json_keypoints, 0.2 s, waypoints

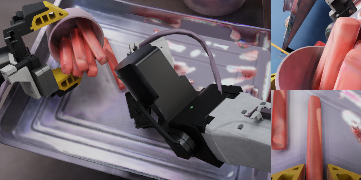R 312 18 265, 62 22 -75, 30 -95 -3, 24. L 354 144 362, 43 -90 -1, -48 -22 -85, 84. Camera -2 0 845, 48 7 -87, 3 -100 -6
{"right": {"points": [237.5, -8.3, 355.8, 305.4, 38.5, 266.0, 318.3, -3.0, 264.6]}, "left": {"points": [301.7, 251.9, 363.5, 329.2, 132.5, 318.2, 378.6, 155.3, 406.3]}}

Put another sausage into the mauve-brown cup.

{"right": {"points": [238.6, -8.4, 355.2, 307.1, 34.4, 265.0, 317.0, 3.5, 263.7]}, "left": {"points": [300.9, 251.4, 364.3, 331.6, 133.2, 323.4, 375.9, 154.1, 402.7]}}
